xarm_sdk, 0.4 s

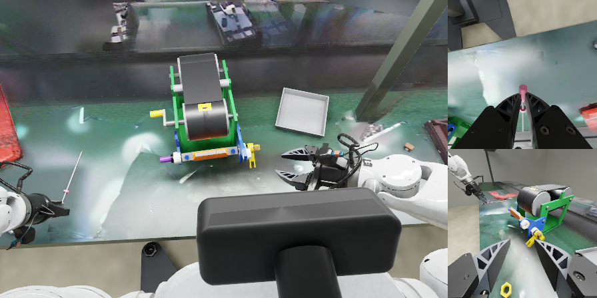R 360 -127 170, 42 81 -41, 89 -46 0, 46. L 324 477 67, 38 -7 -92, 18 98 0, 13. Camera 11 48 872, 50 -3 -87, -5 -100 0
right.set_servo_cartesian([359.5, -127.1, 170.4, -179.3, -66.0, 61.9])
right.set_gripper_position(434)
left.set_servo_cartesian([324.0, 477.0, 66.6, -180.0, 22.9, 169.6])
left.set_gripper_position(118)

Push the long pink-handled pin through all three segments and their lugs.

right.set_servo_cartesian([359.3, -126.8, 170.5, -179.3, -66.0, 61.9])
right.set_gripper_position(441)
left.set_servo_cartesian([386.0, 410.7, 106.8, -181.8, 28.9, 140.1])
left.set_gripper_position(0)
